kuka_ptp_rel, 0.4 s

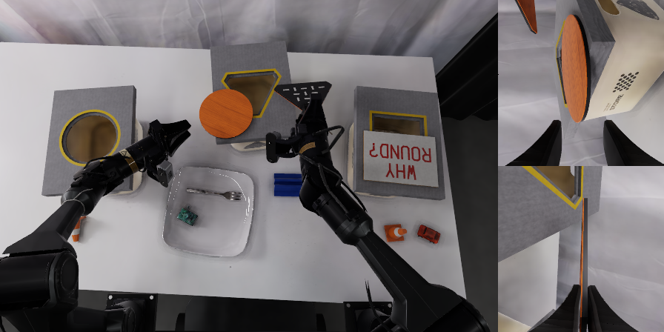R joints 28 99 -75 -68 33 -10, 460 -110 249, 89 -1 -46, 46 5 89, 5. L joints 4 104 -51 72 -57 48, 432 174 179, 65 -71 -27, -18 19 -96, 32. Camera 148 3 859, 29 2 -96, 4 -100 -1

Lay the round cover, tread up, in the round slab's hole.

R: GRIP(0.0)
L: PTP_REL {A1 -0.32, A2 2.08, A3 -1.44, A4 1.63, A5 -2.49, A6 1.20}
L: GRIP(30.9)
